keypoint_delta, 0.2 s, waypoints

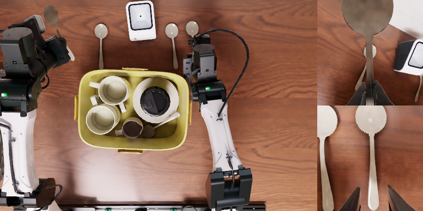R 135 965 99, -4 87 49, 100 1 7, 26. L -253 794 117, 19 83 52, 88 -37 28, 9. Camera 1018, 1 100 -7, 100 -1 0

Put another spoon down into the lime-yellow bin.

R500500500495500500504500501 L501427471520473519542475522
